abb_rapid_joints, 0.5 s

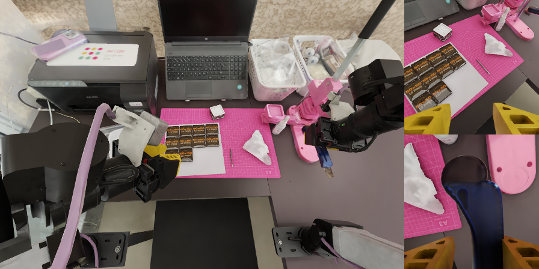R joints -6 75 63 -69 0 7, 240 -336 160, 17 -1 -99, -22 -97 -2, 36. L joints -58 54 51 -33 -8 -21, 181 61 251, 54 -61 -59, -62 -76 21, 36. Camera 56 0 562, 48 -3 -88, -3 -100 2
T_ROB_R: MoveAbsJ [-6.4,75.0,63.2,-68.8,-0.3,6.5], vmax, fine, tool0;
T_ROB_R: g_MoveTo 36.1;
T_ROB_L: MoveAbsJ [-58.2,54.2,51.3,-33.2,-8.0,-20.7], vmax, fine, tool0;
T_ROB_L: g_MoveTo 36.1;

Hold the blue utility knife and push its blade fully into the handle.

T_ROB_R: MoveAbsJ [9.0,84.2,72.6,-69.9,4.5,27.1], vmax, fine, tool0;
T_ROB_R: g_MoveTo 0.0;
T_ROB_L: MoveAbsJ [-69.0,63.2,44.8,-5.6,-12.6,-20.0], vmax, fine, tool0;
T_ROB_L: g_MoveTo 20.6;
